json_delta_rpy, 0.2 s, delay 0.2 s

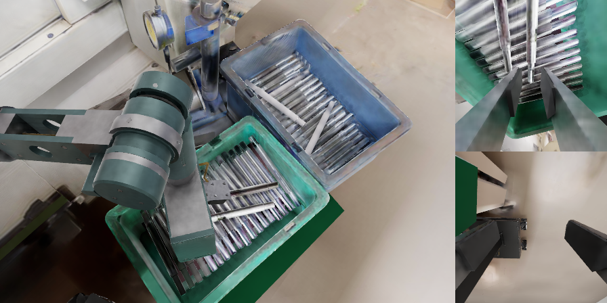R 426 -415 173, -1 1 -100, 3 -100 -1, 80. L 405 32 131, -4 -2 -100, -75 -66 4, 22. Camera 289 -81 668, 39 19 -90, 46 -89 1

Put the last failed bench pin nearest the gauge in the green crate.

{"left": {"position": {"x": 23.0, "y": 26.8, "z": 25.4}, "rotation": {"roll": -1.3, "pitch": -2.2, "yaw": 0.2}, "grip": 0.24}}
